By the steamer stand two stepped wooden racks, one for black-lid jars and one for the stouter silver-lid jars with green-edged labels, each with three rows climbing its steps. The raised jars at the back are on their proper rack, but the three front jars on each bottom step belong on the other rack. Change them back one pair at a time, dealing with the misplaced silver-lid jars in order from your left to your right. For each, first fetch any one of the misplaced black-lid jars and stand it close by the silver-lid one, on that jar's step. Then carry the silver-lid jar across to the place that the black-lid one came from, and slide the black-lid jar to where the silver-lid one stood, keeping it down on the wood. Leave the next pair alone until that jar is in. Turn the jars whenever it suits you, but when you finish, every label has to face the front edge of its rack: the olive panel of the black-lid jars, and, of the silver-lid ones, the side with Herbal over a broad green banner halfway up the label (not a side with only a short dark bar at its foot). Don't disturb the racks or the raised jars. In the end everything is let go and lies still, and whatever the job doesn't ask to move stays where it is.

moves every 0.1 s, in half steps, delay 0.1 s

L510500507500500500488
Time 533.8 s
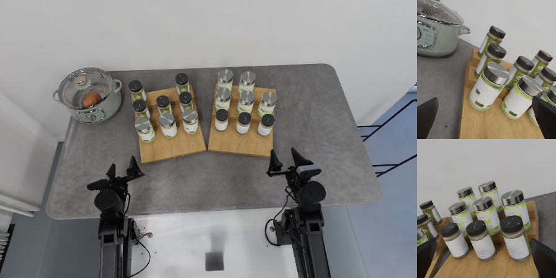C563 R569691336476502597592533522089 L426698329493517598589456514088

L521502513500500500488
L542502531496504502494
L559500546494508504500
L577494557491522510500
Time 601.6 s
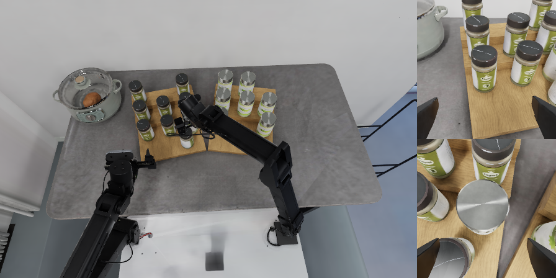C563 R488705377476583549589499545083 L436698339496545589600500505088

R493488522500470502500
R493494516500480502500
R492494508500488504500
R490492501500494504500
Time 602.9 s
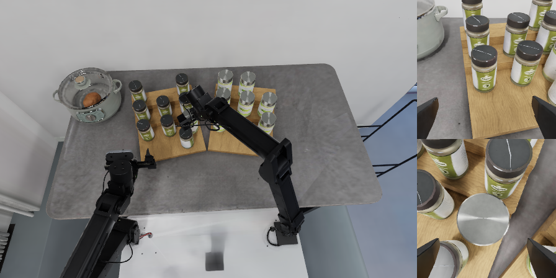C563 R487704380468583545582500558083 L436698339496545589600500505088

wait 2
R491502510
R485506519
R478522527
R478536533
R487548523
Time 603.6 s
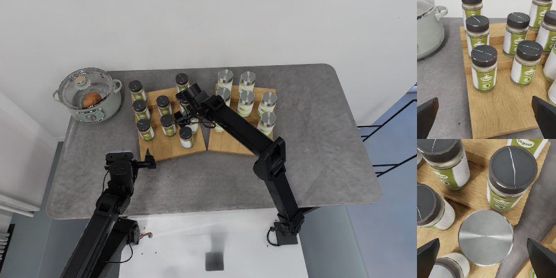C563 R482707386467583546582500558083 L436698339496545589600500505088

R495552512
R498538506
R498530504
R502516502
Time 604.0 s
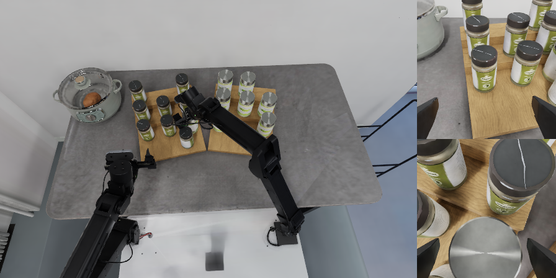C563 R481714387468583545582500558083 L436698339496545589600500505088

R502506500
R502502500500500500460
R502500498500500500460
R504498498500500500460
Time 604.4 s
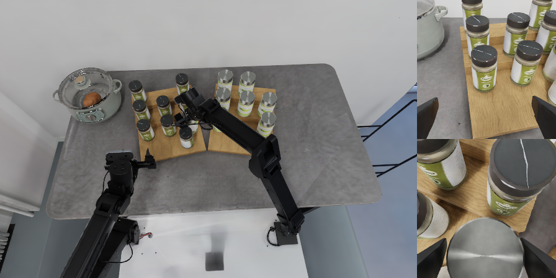C563 R481715388468583546582500558067 L436698339496545589600500505088

R504498498498500500460
R504488498498500498460
R504476496498500498460
R502470500
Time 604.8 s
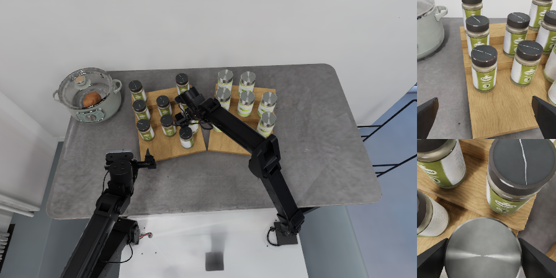C563 R482713387468584544581500558065 L436698339496545589600500505088

R500470502
R500482500
R502492500
R502496500
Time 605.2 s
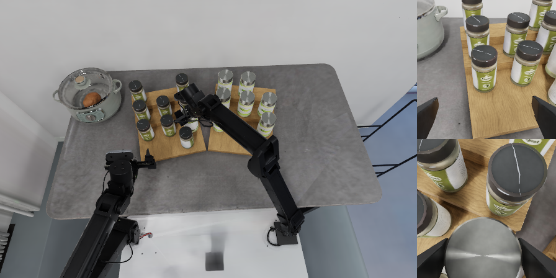C563 R482710387468584544581500558065 L436698339496545589600500505088

R502494502
R500494502
R500494502
R502494502
R502494502
R500494502
R500494502
R500496502
R500496502
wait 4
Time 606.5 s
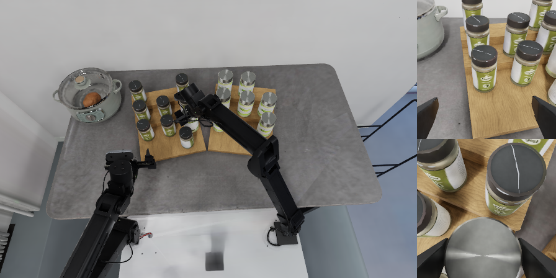C563 R482710387468584545582500558065 L436698339496545589600500505088

hold
R512500497500502500490
R526500494500504500490
R547498483500522500490
R561498478500538500490
R568498462500558502490
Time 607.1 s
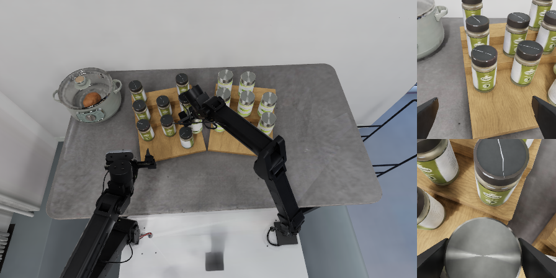C563 R490709384474584548587499548065 L436698339496545589600500505088

R569500450500568502490
R570504442498574502490
R575508442498576502490
R589510449498578500490
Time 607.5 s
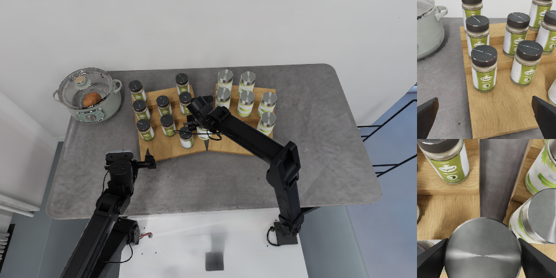C563 R502707374495583555600501508065 L436698339496545589600500505088

R599508458498578498490
R608506474498578496490
R611506486498578496490
R612506505498578494490
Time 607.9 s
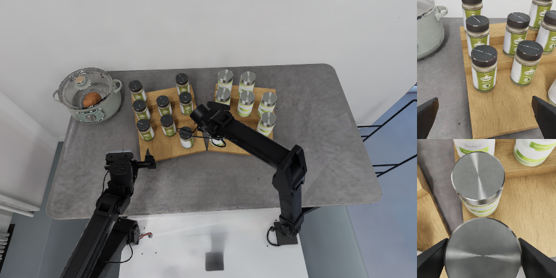C563 R518707369519584551593502462065 L436698339496545589600500505088

R605504518500576494490
R593506525498568492490
R584506529496560492490
R574506534496536492490
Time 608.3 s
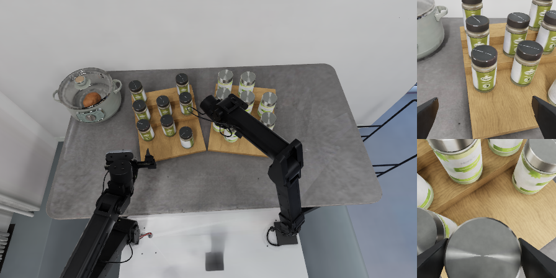C563 R534707375538584539568503427065 L436698339496545589600500505088

R568510534496518492490
R552512531496506492490
R540514528496500492490
R527522518494498492490
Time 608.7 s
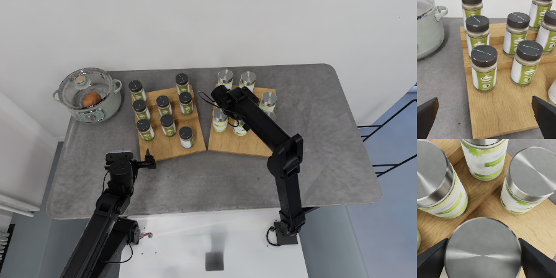C563 R543708382542584536561504421065 L436698339496545589600500505088

R520528507494498492490
R514532499494500492490
R512532495494500492490
R510526493494500494490
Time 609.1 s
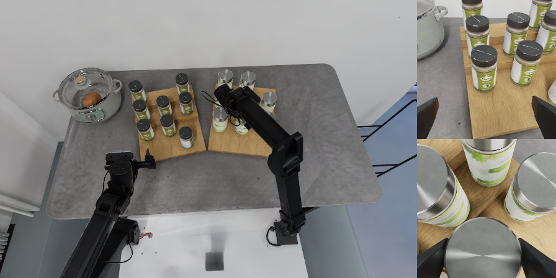C563 R544712384542583536561503421065 L436698339496545589600500505088

R510524493494500494490
R506518492494500494524
R500514494494500494524
R502512492494500492520
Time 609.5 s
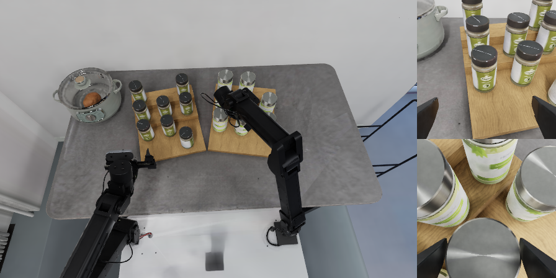C563 R544713385541583537561504421085 L436698339496545589600500505088

R509512490492500492500
R509512488492500492500
R509512488492500494500
R511512489492500494500
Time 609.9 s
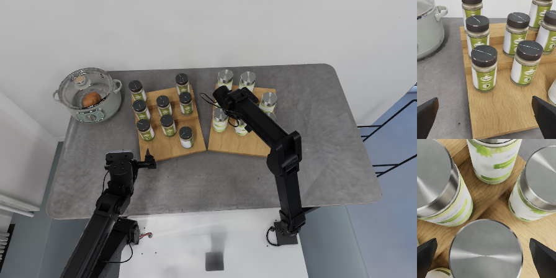C563 R543713385541583537562504421088 L436698339496545589600500505088

R511512489492500494500
R509510490494500494500
R506508492496500496500
R502506496
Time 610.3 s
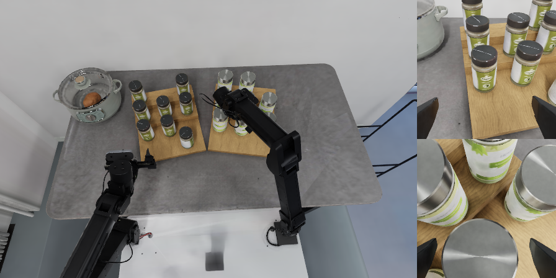C563 R544714384543583535562501421088 L436698339496545589600500505088

hold
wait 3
R500488502
R498474504
R496466504500496500500
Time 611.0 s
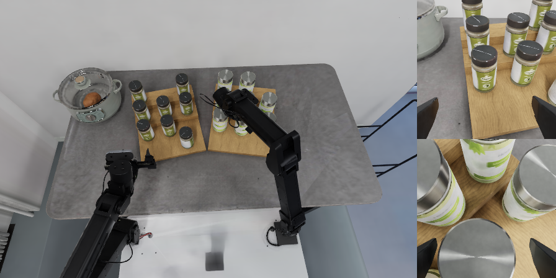C563 R544713384544583534562500421088 L436698339496545589600500505088

R496466500500490500500
R496476498500472500500
R494476498502456500500
R488478501504438502500
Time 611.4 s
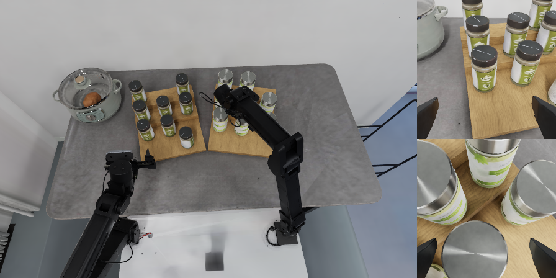C563 R545709383542583538569498428088 L436698339496545589600500505088

R484480501502426504500
R484480503502420504500
R486480503504418504500
R486480499504418502500
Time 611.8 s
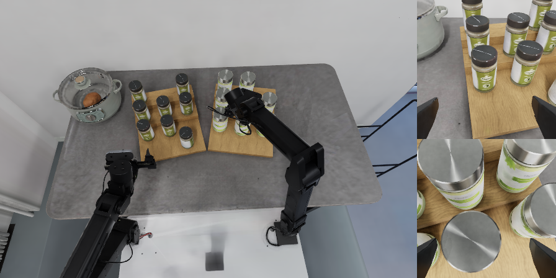C563 R544707381521584550593498464088 L436698339496545589600500505088

R484480497504416502500
R486482497504416502500
R488484495506416504500
R490484493506420504500
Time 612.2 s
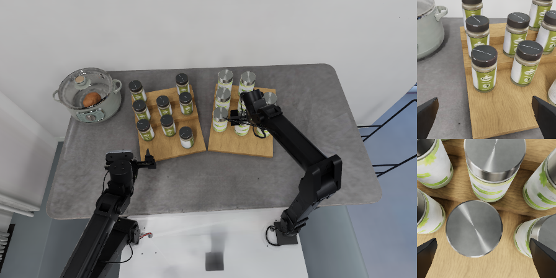C563 R545706379491585552598499519088 L436698339496545589600500505088

R490484493506422504500
R492486496506432504500
R494488494504442504500
R494488496506460504500
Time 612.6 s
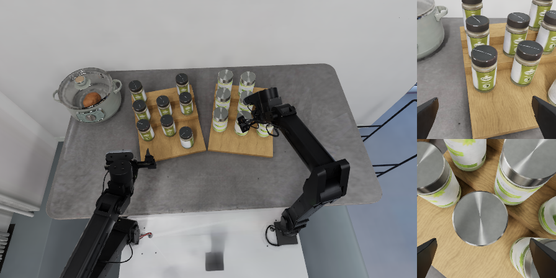C563 R546706377471585544583500555088 L436698339496545589600500505088

R494488498506472504500
R492486502506484506500
R492486502504492506500
R490486503504494506500
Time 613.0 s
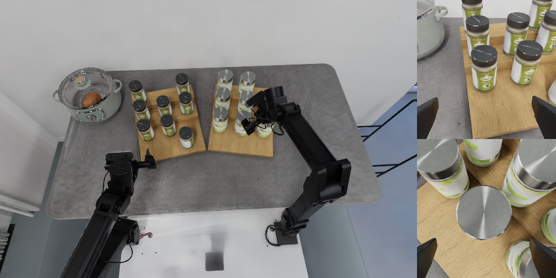C563 R547706377467585541577499563088 L436698339496545589600500505088

R490486503504496506500
R488486505506496506500
R490484505506496506500
R492486506506496506500
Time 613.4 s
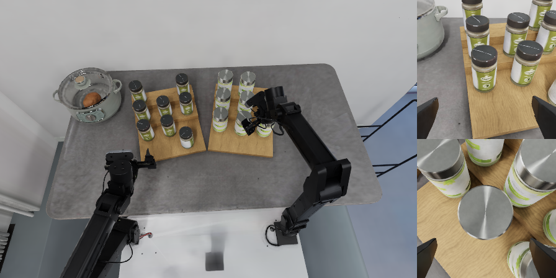C563 R546705377466585541577500564088 L436698339496545589600500505088

R494490504
R498494504
hold
hold
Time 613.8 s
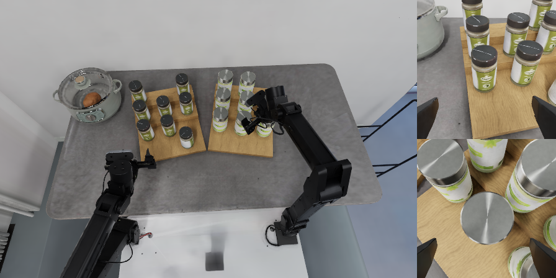C563 R546704377464583542576500565088 L436698339496545589600500505088

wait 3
R491502510
R485506521
R476522533
R472536538
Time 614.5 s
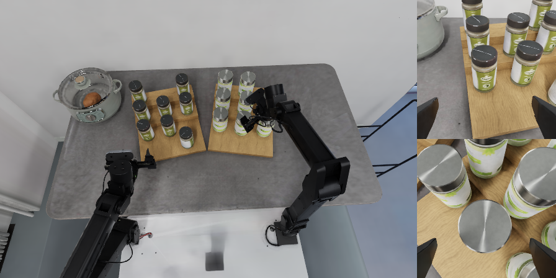C563 R544704380463583542575500566088 L436698339496545589600500505088

R482546529
R491548518
R500542506
R500538502
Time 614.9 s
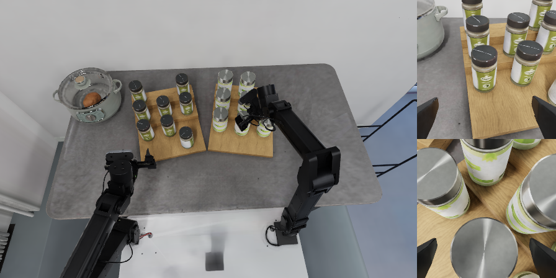C563 R540712385463582542575500566088 L436698339496545589600500505088

R500522500
R502512500
R502506498496504498460
R502506498496504498460
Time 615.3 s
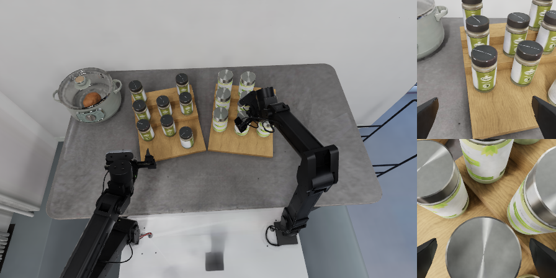C563 R540714385463582543575500566074 L436698339496545589600500505088

R502506498496502498460
R502506498498502498460
R500496500498504498460
R498486502498508498460
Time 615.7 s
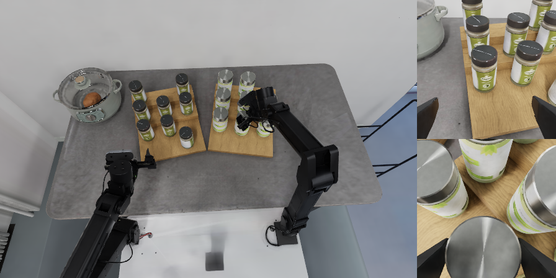C563 R540714385464583542576500565065 L436698339496545589600500505088

R500482504498522500490
R502482506500532502490
R506488506500548502490
R510492507500560502490
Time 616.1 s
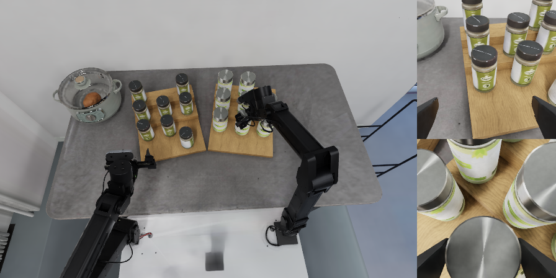C563 R541711385472584547586500552065 L436698339496545589600500505088

R512498507500568502490
R514498505502570502490
R514498505502560500490
R514498505502552500490
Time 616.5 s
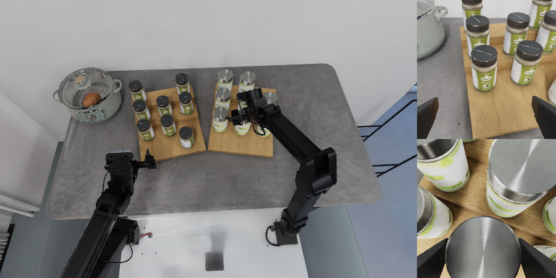C563 R541711385488584553598500520065 L436698339496545589600500505088

R514502505502538500490
R512506507502528498490
R508512506502516498490
R508516504502510498490
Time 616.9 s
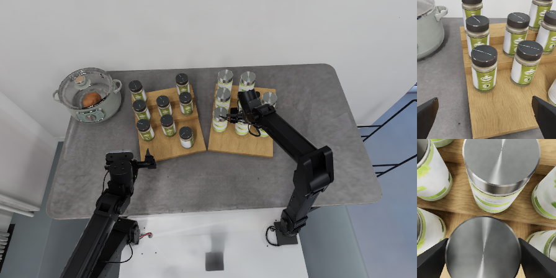C563 R542712385500584554600501500065 L436698339496545589600500505088

R506514504502506498490
R504514504
R504510502504504498524
R502510498502504498524
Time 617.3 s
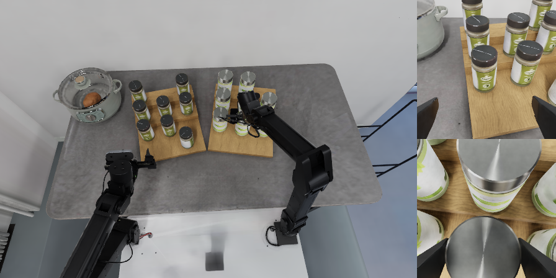C563 R542714386500583555600501499068 L436698339496545589600500505088

R502508496500502498520
R504506496
R504506498
R504504498
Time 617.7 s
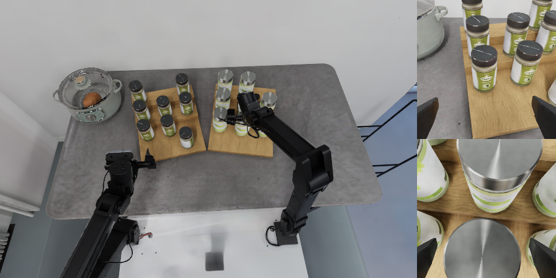C563 R542714386500583556600501499088 L436698339496545589600500505088

R504504498
R504506498
R504504498
R504504498
hold
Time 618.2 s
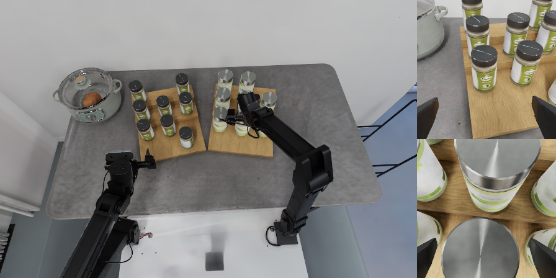C563 R543715385501583555600500498088 L436698339496545589600500505088

hold
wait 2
R498488500
R496476500
R492460492
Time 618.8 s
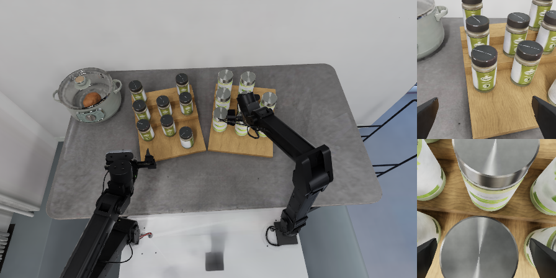C563 R543714385501583555600500498088 L436698339496545589600500505088

R487454483502498500500
R472462470508484500495
R458472463514472499495
R442484463524456501500
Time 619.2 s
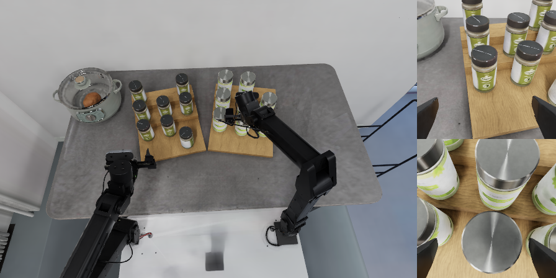C563 R538707380497581559600500505084 L436698339496545589600500505088

R432488466530444506500
R422488469533436510500
R417486473535434512500
R415486473535432516500
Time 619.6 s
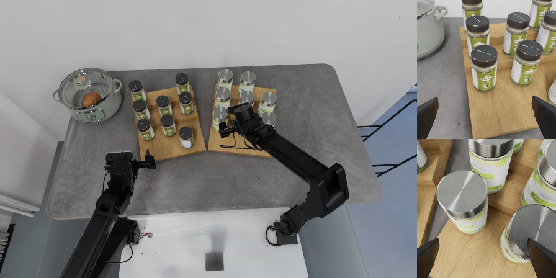C563 R525707373470568566591501541084 L436698339496545589600500505088

R413488473533432520500
R412488471531432524500
R414488471531432526500
R418490471527436526500
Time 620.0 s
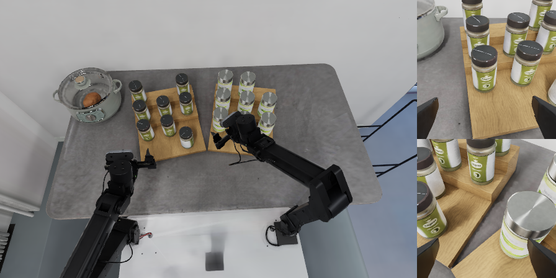C563 R510707368436551557567502574084 L436698339496545589600500505088

R424490471523440525500
R430492472517452521500
R435494474513462517500
R451494481509478511500
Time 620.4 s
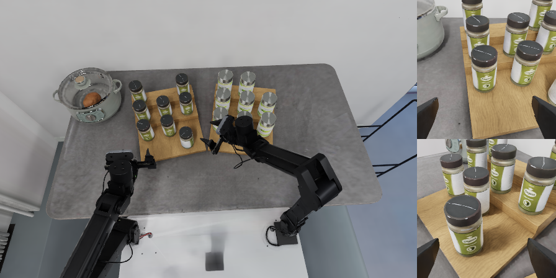C563 R498708363416537539543502590084 L436698339496545589600500505088

R465490486506488506500
R482490495504494504500
R492492500
R496494502
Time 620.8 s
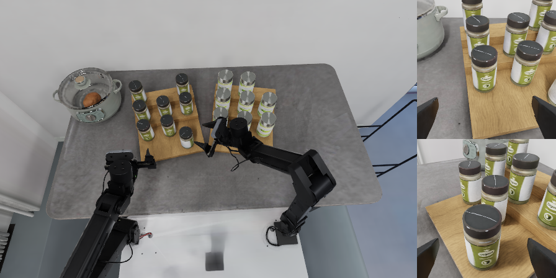C563 R493708361413534536538501592084 L436698339496545589600500505088

R498494502
R498496500
R498496500
R498496500
R498496500
hold
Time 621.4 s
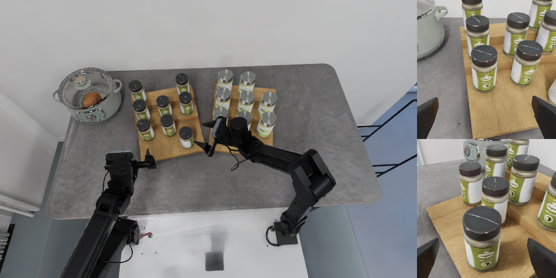C563 R493707362413533535538501593084 L436698339496545589600500505088

hold
hold
R496510500
R492520502
R482544505
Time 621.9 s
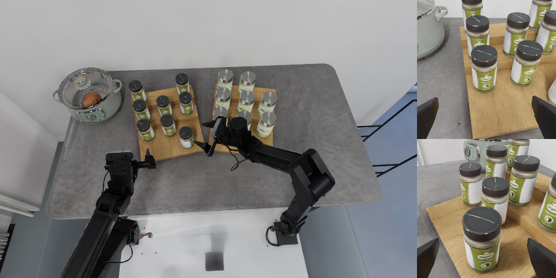C563 R492708362412533535538501593084 L436698339496545589600500505088

R473564508
R465576510
R461578514
R459562516
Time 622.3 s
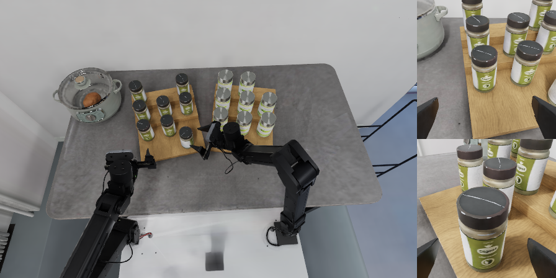C563 R487721363412534534537501593084 L436698339496545589600500505088

R463544518
R467528516
R471524514
R477516511
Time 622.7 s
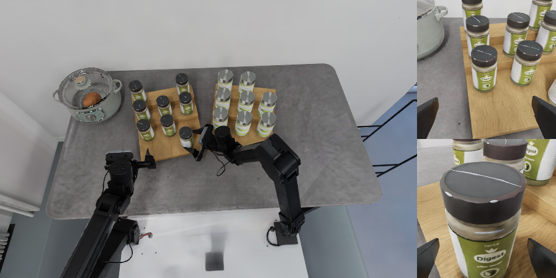C563 R479730366412533535537500593084 L436698339496545589600500505088

R483512509
R492506506
R500504502
R502502500500502500460
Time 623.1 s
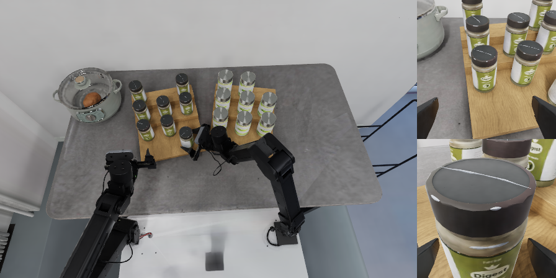C563 R477731367412533535537500593084 L436698339496545589600500505088

R504502498500502500460
R504502498500502500460
R504506498498502498460
R504508502498506498460
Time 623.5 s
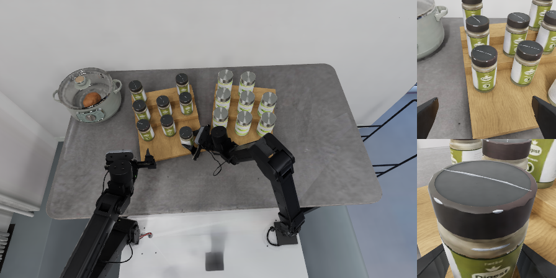C563 R477731367412532535537500593057 L436698339496545589600500505088

R506510508498512498460
R507508518498532500490
R511508525498552500490
R514508533498568500490
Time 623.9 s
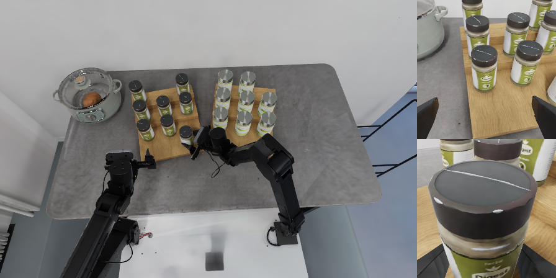C563 R477731370418532548551500586057 L436698339496545589600500505088

R518508537496576500490
R522510539496582500490
R526510540496582500490
R530510540496582500490
